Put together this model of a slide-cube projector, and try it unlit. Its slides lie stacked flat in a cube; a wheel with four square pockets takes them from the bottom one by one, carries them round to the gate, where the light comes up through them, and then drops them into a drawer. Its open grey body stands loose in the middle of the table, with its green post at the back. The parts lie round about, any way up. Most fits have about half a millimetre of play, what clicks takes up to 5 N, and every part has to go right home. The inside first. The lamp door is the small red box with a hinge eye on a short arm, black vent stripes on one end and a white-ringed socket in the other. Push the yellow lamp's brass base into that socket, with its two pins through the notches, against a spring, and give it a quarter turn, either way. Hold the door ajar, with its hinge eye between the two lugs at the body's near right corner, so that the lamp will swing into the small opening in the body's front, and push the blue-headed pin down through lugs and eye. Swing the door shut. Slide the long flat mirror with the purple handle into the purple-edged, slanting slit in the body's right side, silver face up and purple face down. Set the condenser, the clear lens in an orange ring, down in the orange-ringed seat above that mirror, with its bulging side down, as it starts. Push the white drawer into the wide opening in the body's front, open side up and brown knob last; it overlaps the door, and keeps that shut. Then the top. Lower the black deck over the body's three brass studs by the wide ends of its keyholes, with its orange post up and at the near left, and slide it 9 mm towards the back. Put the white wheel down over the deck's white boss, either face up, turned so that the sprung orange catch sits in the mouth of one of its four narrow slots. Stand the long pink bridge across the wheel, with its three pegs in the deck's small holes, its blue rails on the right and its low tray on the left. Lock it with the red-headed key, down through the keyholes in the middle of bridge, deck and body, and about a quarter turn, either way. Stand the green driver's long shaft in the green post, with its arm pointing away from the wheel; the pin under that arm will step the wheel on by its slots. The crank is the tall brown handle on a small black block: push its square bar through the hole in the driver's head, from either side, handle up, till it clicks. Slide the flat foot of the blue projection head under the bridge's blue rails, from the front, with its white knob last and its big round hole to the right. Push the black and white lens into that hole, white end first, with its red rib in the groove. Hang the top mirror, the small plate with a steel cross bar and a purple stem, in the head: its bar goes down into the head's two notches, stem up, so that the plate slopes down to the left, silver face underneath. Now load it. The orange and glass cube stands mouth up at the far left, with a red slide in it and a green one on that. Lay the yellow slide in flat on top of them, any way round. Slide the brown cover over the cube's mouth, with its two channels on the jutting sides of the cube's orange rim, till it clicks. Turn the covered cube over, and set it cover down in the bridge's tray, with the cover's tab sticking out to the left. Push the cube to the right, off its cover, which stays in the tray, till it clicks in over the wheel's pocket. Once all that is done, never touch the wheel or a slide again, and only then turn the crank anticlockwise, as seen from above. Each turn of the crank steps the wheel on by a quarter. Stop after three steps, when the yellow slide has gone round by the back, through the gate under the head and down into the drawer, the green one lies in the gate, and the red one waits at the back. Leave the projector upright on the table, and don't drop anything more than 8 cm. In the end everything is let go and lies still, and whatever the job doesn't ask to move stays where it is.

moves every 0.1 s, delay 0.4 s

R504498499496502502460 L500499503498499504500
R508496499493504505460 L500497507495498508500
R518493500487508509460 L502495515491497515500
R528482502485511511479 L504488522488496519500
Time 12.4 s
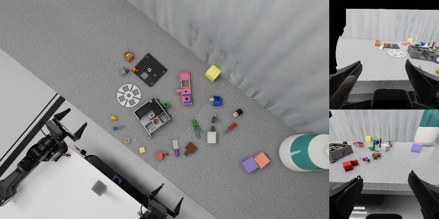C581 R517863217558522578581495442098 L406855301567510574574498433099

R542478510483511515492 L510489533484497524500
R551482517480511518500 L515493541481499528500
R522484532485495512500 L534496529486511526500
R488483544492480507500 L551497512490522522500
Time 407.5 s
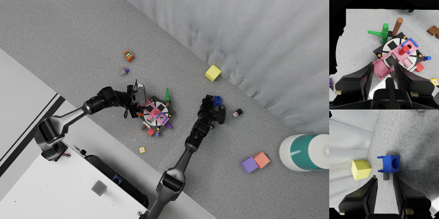C581 R563872322534566567497571430032 L484849315555583510517500401045

R501501501
hold
hold
hold
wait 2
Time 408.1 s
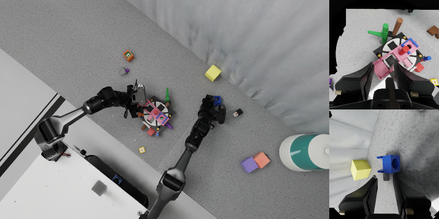C581 R563872322534567567498571430032 L484848315555583510517500401045

hold
R501501499500499500468
R501501499500499500468
R500501500500500500483
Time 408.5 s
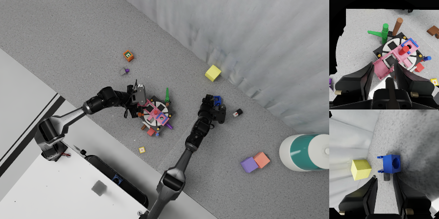C581 R563872323534566567498572430032 L484848316555583510517500401045

R500501500500500500488
R500501500500500500488
R499501500500500500488
hold
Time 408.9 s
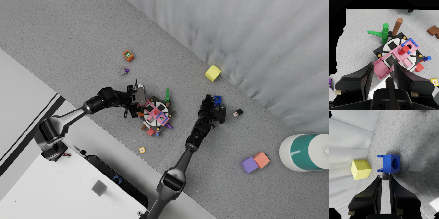C581 R563872322533566567498572430014 L484848316555583510517500401045

hold
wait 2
R498491498
R497481496
R483471489497495501490
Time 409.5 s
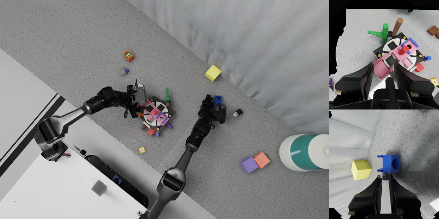C581 R563872323533566567498572430014 L484848316555583510517500401045

R470461483496490500490
R454456475496483499490
R441459471495478499490
R433468468495475500490
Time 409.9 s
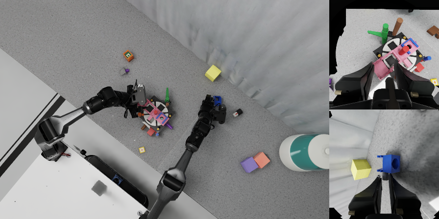C581 R562871321532568566498570429014 L484848316555583510517500401045

R430475467495474500490
R428482466496473501490
R427487466497472501490
R426492466498472502490
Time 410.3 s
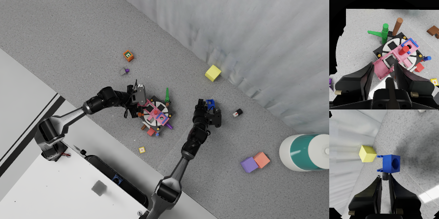C581 R547856312520570568513567427014 L484848316555583510517500401045

R425495465499472502490
R424502465501472503490
R423507465502472503490
R430514469503474504490
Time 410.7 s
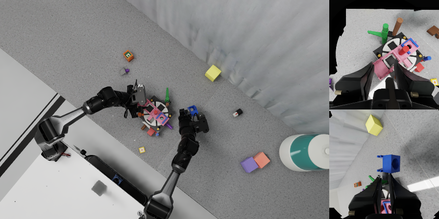C581 R525848301501571570534566433014 L484848316555583510517500401045

R437517473503477505490
R456522483502484505490
R471526491500490505490
R483521498499495506490
